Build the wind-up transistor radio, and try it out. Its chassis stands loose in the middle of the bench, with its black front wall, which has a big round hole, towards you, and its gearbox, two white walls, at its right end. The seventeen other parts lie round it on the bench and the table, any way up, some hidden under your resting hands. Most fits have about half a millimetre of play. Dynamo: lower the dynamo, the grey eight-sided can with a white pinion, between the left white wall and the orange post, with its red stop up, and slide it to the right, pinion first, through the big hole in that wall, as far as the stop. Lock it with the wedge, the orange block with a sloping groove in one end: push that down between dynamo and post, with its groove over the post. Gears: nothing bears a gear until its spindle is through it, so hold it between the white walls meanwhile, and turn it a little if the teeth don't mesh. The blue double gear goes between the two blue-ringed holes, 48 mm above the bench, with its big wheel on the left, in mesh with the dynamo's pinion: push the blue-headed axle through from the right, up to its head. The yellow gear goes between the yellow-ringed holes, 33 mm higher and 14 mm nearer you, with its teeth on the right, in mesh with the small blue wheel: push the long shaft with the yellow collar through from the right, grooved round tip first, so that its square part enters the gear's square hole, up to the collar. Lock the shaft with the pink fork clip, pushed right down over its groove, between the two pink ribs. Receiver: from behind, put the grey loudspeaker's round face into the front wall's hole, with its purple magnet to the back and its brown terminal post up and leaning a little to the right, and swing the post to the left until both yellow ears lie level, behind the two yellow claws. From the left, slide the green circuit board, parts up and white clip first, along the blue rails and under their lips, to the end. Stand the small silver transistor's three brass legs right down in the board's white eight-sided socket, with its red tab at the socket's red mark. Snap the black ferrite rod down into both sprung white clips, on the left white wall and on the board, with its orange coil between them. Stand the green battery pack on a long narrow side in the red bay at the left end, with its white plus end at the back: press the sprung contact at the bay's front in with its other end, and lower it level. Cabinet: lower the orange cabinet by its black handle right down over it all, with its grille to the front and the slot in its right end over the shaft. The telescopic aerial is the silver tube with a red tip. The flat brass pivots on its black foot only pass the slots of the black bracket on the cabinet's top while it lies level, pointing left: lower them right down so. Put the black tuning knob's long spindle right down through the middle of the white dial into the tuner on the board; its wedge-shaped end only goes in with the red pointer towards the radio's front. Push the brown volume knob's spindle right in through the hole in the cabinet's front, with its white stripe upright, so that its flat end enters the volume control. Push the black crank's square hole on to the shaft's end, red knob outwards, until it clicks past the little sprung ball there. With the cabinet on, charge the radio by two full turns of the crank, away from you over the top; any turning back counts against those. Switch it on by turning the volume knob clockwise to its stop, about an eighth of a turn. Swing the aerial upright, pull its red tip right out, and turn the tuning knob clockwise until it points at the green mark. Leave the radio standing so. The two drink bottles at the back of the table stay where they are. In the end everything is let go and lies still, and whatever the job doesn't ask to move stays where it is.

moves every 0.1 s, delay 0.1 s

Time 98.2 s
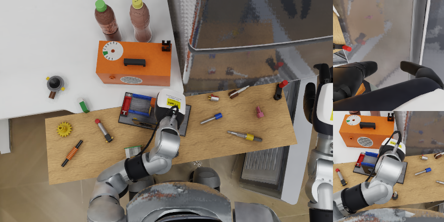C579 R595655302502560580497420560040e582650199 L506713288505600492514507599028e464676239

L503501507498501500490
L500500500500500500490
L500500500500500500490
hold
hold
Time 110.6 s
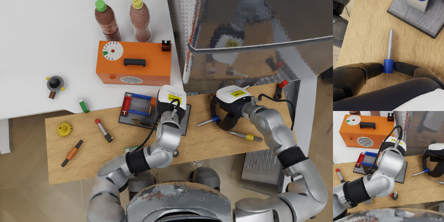C579 R543718286466587464464524590016e582658231 L506714290505599488514511598028e465675243

R490486499506517497490
R490486500508521500490
R491485503509522501490
R492485506509522503490
R494488506509520503490
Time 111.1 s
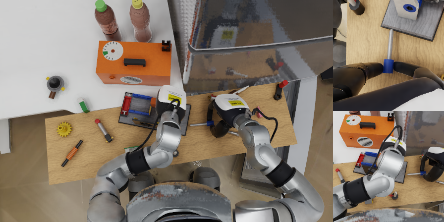C579 R538715284456588479493520598016e581662226 L506714290505599488514511598028e465675243

R496492503506514502490
R496494504505510501490
R495496504505508501490
R492498504505508502490
R494497504505506501490
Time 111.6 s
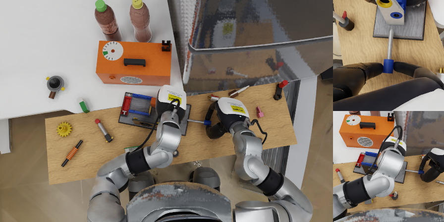C579 R535715283449586491511517598016e577667224 L506714290505599488514511598028e465675243

R496497504504502500490
R498496503504500499490
R498496503504499499490
R498495503504499499490
R498495504503498499490
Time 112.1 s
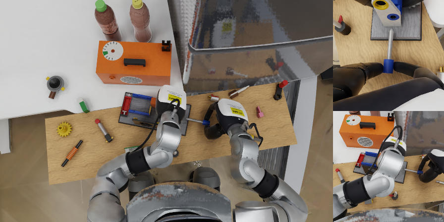C579 R535715283448585494515516598016e576668223 L506714290505599488514511598028e465675243

R497495504503498499490
R498496503
R499497501
R499498501
hold
